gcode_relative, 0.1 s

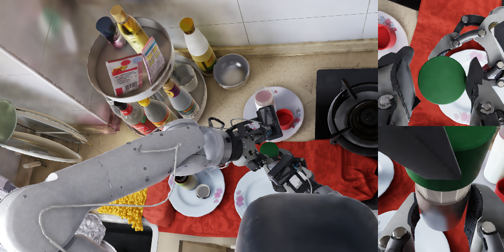R 369 86 140, 65 73 -23, 75 -66 0, 44. L 373 78 223, 22 -63 -75, -94 -33 0, 44. Camera 117 -10 1131, 31 30 -90, 10 -96 -28

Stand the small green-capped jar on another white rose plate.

T1 G91 G1 X-0.3 Y0.2 Z-4.8 A0.0 B0.0 C0.0 S0.0
T2 G91 G1 X-0.1 Y-0.1 Z5.0 A0.0 B0.0 C0.0 S0.0
